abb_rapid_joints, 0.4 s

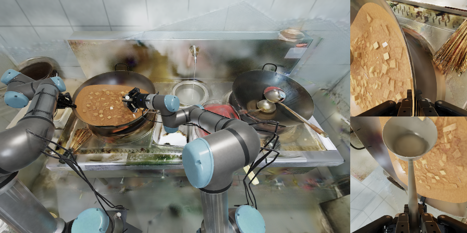R joints 112 -65 100 -192 -50 -57, 559 248 343, 40 86 -31, -76 13 -64, 16. L joints 115 -65 77 -102 -119 1, 602 591 245, 21 -44 -88, -35 80 -48, 8. Camera -75 -14 965, 63 -1 -77, -2 -100 0
T_ROB_R: MoveAbsJ [112.0,-64.8,100.0,-191.6,-49.9,-57.4], vmax, fine, tool0;
T_ROB_R: g_MoveTo 16.0;
T_ROB_L: MoveAbsJ [114.9,-65.2,77.1,-102.4,-119.1,1.2], vmax, fine, tool0;
T_ROB_L: g_MoveTo 8.0;

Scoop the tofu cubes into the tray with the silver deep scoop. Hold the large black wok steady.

T_ROB_R: MoveAbsJ [109.8,-67.4,100.0,-182.6,-48.3,-63.8], vmax, fine, tool0;
T_ROB_R: g_MoveTo 0.0;
T_ROB_L: g_MoveTo 0.5;
